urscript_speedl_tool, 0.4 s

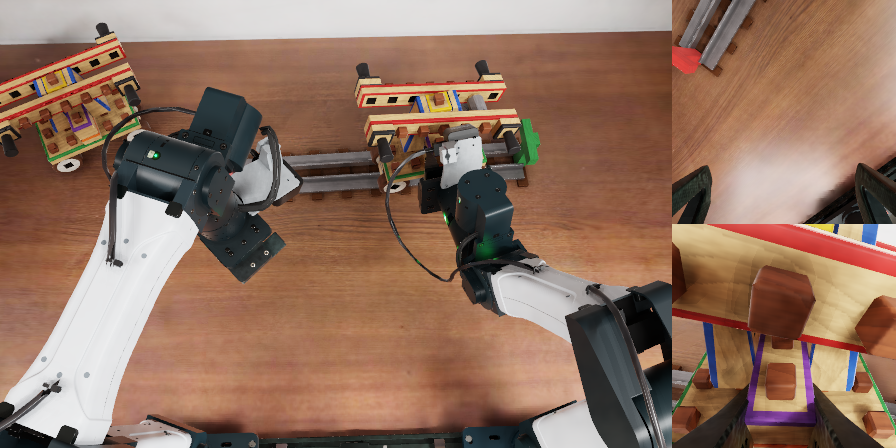R 150 752 400, -18 33 93, 98 -2 20, 31. L -131 663 239, 3 99 14, 69 9 -72, 91. Camera 898, -1 94 35, 100 1 0

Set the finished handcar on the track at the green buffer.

speedl(in_tool([-0.036, 0.024, 0.007, 0.00, 0.00, -0.01]), a=5) # right
rq_move(255) # right
speedl(in_tool([0.000, 0.000, 0.000, 0.00, 0.00, 0.00]), a=5) # left
rq_move(8) # left
